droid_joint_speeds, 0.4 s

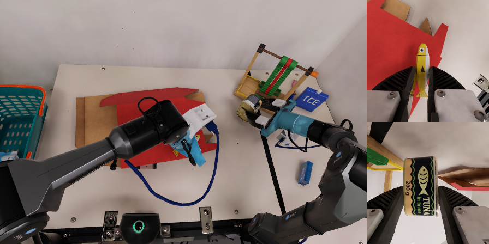R joints -40 102 -52 76 61 47, 385 -334 92, 67 54 -51, -66 75 -7, 51. L joints -59 106 -91 2 60 -4, 241 -85 129, 20 -28 -94, -81 -58 -1, 18. Camera 2 -1 711, 47 -12 -88, -5 -99 10

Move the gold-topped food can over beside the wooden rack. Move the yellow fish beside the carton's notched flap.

[0.01, 0.01, 0.02, -0.01, 0.00, 0.00, 0.89, -0.36, 0.44, -0.37, -0.01, 0.01, 0.06, 1.00]
